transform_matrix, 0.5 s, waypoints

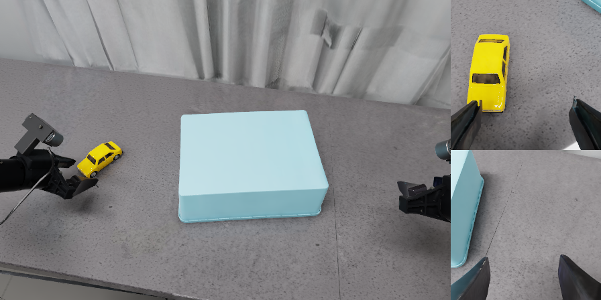R 338 -306 183, 74 17 -65, 25 -97 3, 56. L 330 346 73, 60 -33 -73, -49 -87 -1, 74. Camera 3 -29 636, 62 11 -78, 17 -99 0
right matrix: 0.626 0.251 0.738 0.338 0.189 -0.967 0.169 -0.306 0.756 0.034 -0.653 0.183; gripper: 0.056
left matrix: 0.639 -0.485 0.596 0.330 -0.360 -0.874 -0.326 0.346 0.679 -0.007 -0.734 0.073; gripper: 0.074

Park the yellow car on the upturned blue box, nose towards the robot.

right matrix: 0.619 0.261 0.740 0.338 0.155 -0.965 0.211 -0.298 0.770 -0.016 -0.638 0.187
left matrix: 0.580 -0.508 0.637 0.355 -0.325 -0.861 -0.391 0.367 0.747 0.020 -0.664 0.087; gripper: 0.075
